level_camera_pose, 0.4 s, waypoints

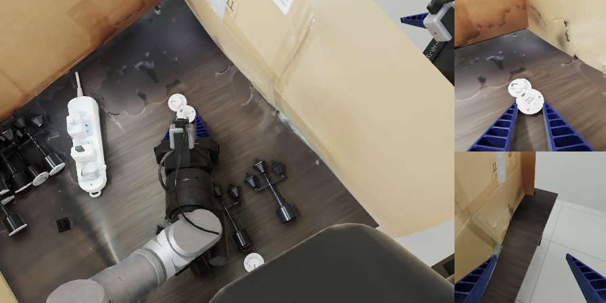R 267 779 371, -66 56 50, 59 -1 81, 103. L -84 1005 313, -8 36 93, 100 1 8, 37. Camera 1013, 0 97 23, 100 0 0
R567695343434556550559499581103 L479751328492536593600501508037

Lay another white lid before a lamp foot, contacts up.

L480743328493537593600500508030
